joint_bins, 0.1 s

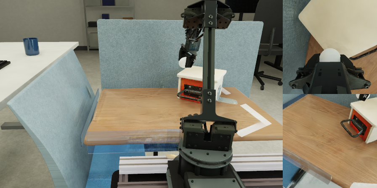R joints -8 33 -30 6 75 60, 453 -47 141, 21 10 -97, -91 -34 -23, 42. Camera -373 133 349, 93 -2 -38, -2 -100 0

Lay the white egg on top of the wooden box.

124 129 126 129 129 124 0
